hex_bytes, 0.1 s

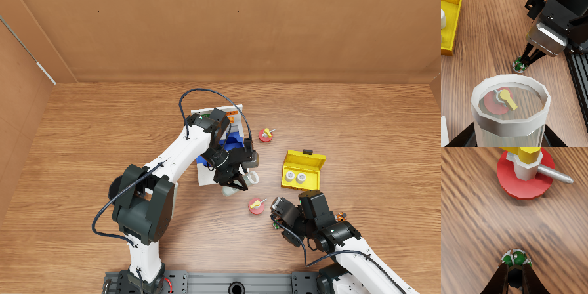R 180 874 189, -42 86 29, 58 0 82, 12. L 63 764 282, 66 66 -37, -19 -34 -92, 39. Camera 923, -1 89 46, 100 1 0

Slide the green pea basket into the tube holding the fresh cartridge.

86B81978582182580AEFF800800800800800800B26
